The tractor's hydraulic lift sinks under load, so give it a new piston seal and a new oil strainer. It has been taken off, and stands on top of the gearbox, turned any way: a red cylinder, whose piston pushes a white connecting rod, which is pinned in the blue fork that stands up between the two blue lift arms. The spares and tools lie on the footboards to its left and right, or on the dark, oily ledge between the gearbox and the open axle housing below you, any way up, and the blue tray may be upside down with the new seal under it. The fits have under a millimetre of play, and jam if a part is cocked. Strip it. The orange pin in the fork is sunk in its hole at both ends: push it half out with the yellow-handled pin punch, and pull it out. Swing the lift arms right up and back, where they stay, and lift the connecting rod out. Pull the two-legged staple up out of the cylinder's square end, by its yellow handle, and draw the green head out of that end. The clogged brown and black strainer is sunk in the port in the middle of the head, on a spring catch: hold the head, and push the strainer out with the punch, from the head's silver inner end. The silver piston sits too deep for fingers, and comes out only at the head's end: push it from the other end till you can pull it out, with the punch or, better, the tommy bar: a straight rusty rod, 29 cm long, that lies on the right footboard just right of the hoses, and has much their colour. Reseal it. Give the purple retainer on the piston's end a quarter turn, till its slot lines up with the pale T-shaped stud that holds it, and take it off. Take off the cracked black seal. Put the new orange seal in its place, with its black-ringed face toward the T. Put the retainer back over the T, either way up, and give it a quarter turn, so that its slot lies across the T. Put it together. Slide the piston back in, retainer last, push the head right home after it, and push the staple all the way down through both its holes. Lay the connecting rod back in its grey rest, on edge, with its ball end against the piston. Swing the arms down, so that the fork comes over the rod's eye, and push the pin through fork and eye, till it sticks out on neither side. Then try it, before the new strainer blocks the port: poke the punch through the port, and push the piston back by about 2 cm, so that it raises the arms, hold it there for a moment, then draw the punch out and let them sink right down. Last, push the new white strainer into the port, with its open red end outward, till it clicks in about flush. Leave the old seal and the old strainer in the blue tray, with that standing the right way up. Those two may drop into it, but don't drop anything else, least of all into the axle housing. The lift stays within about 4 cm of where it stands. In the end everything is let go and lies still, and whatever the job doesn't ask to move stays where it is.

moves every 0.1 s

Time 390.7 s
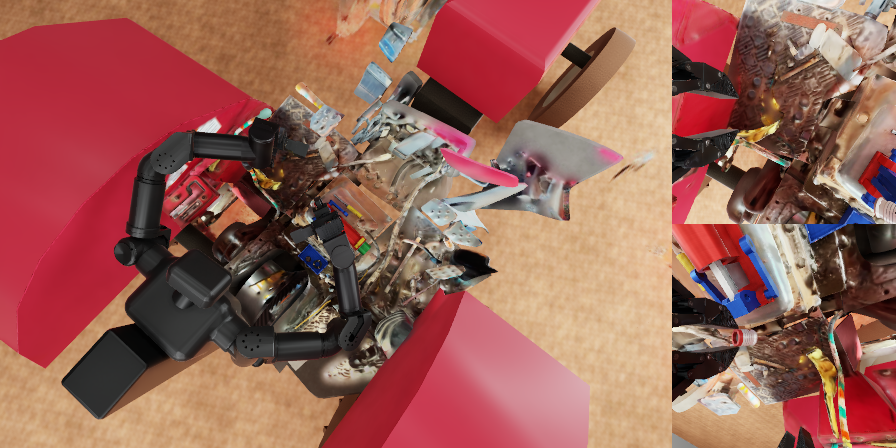C581 R486835323485583554463445575023e506797207 L438833367485599500472496404042e380746338

R523486478499509509490
R526487477499509508490
R527488477499509508490
R527489476498509509490
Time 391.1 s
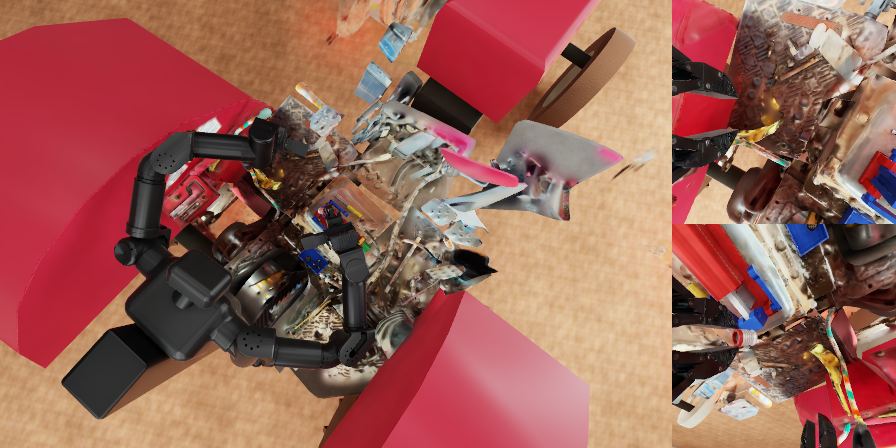C581 R495830314480581554479442579023e507795198 L438833367485599500472496404042e380746338

R528489475498510509490
R520494484499507505490
R520496484499506505490e498501487
R522494479498506508490e498500484
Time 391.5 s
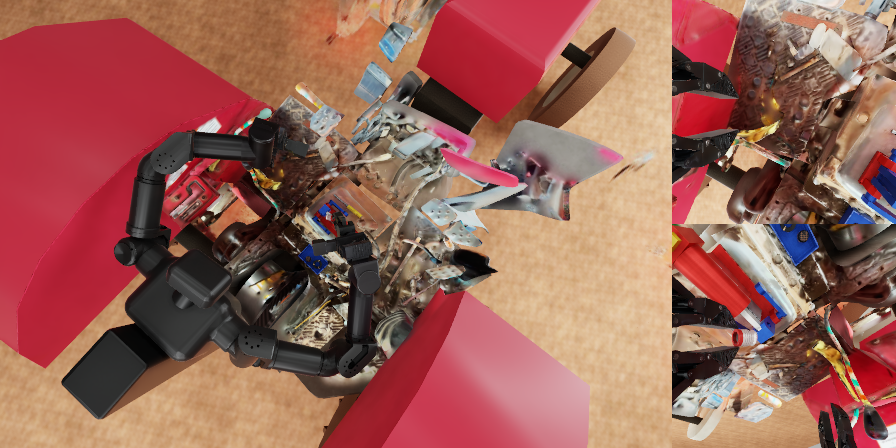C581 R502827307476580555493442581023e507793191 L438833367485599500472496404042e380746338

R530493474498508509490
R521496483499506505490
R521498482498506505490
R523497478498507508490
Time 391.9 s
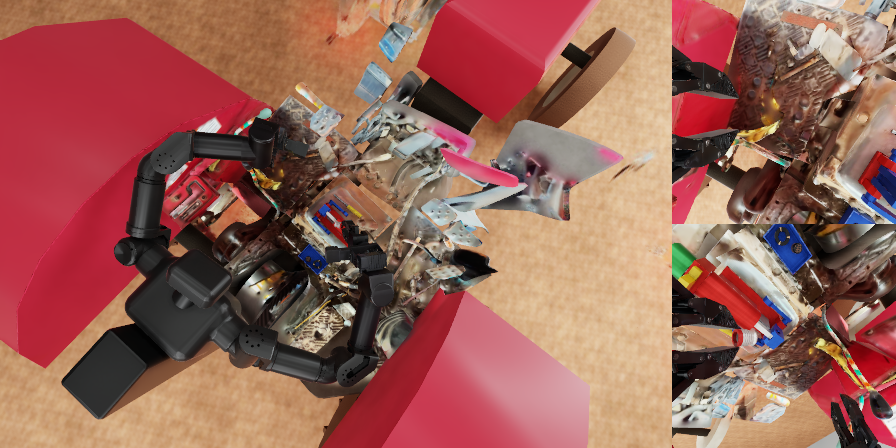C581 R509825300472579555504444582023e507791185 L438833367485599500472496404042e380746338

R531498474498508509490
R521500482498505506490
R521502482497506506490
R523501478498507508490
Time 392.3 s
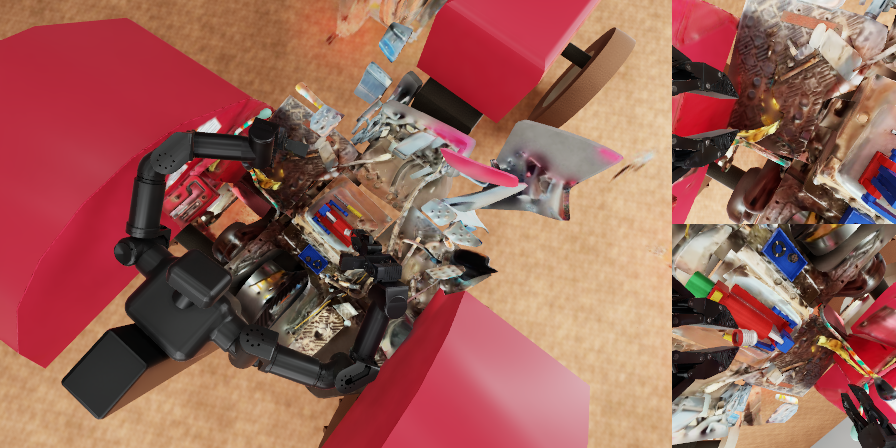C581 R519824291468576556519447583023e506789181 L438833367485599500472496404042e380746338

R530503473497508509490
R520503483498505506490e498504497
R519506485498506506490e498506498
R521509480498507509490
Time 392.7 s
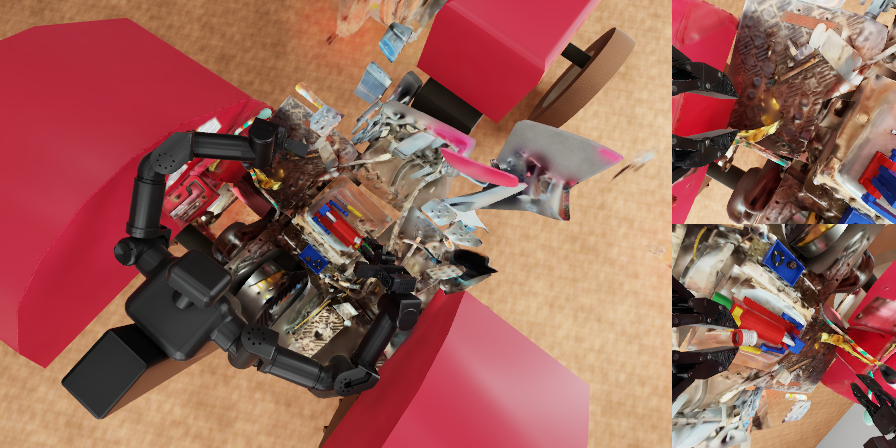C581 R528826283464574557531452582023e506790179 L438833367485599500472496404042e380746338

R525511477497508510490
R525515478497509511490
R523519480498510511490
R518520483498508509490
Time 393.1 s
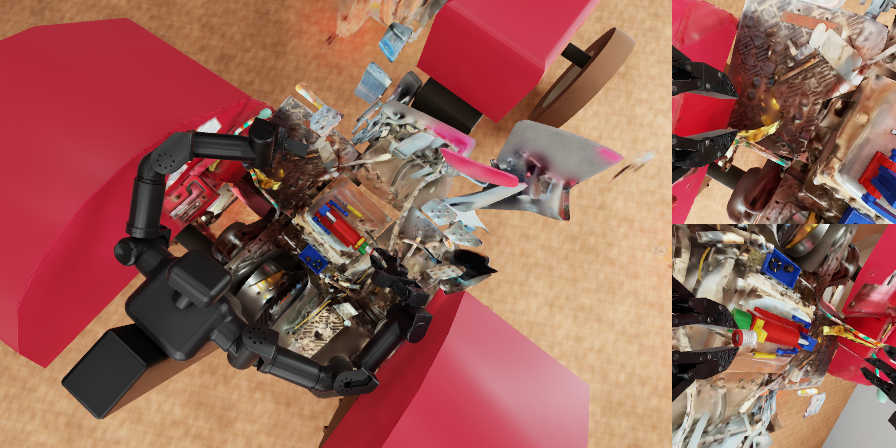C581 R537831276461570559546460579023e505791178 L438833367485599500472496404042e380746338

R513525487498508510490
R510531490498508511490
R508533491498508510490
R503529495499506507490
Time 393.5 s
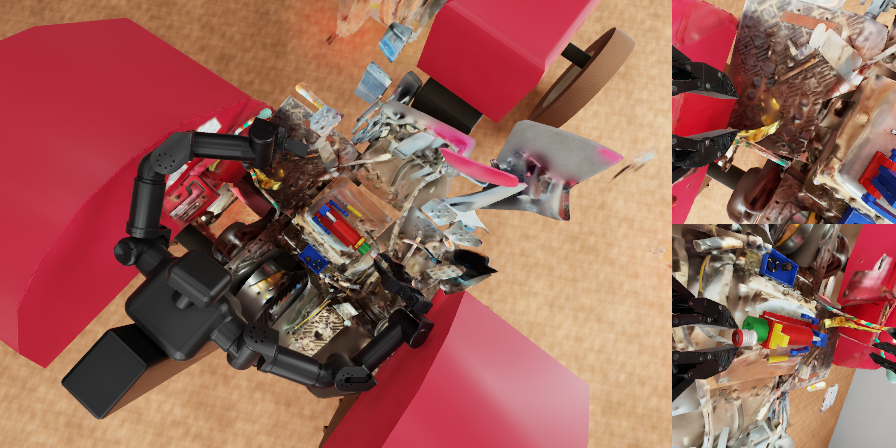C581 R541841271458566562559468574023e504795180 L438833367485599500472496404042e380746338

R499524499500504505490
R497521501500502504490
R497517501500502503490
R498513501500502502490
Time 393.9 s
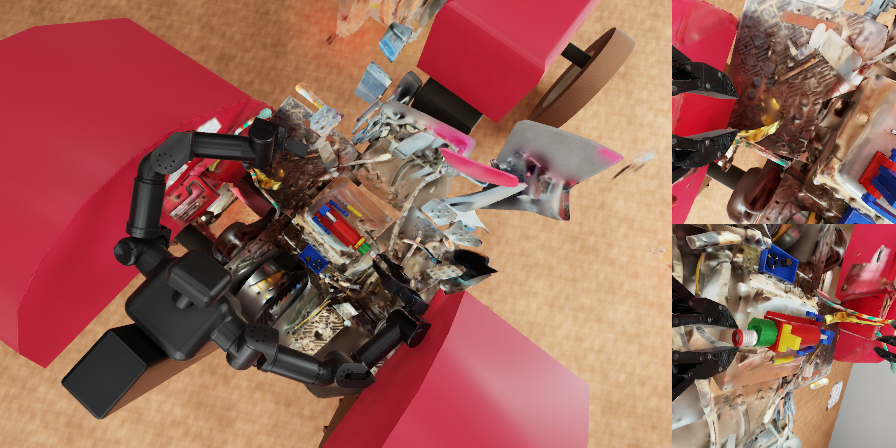C581 R541849272458563565564471571023e503799181 L438833367485599500472496404042e380746338

R498511500499502502490
R498509500
R498508500500501502490
R498508500
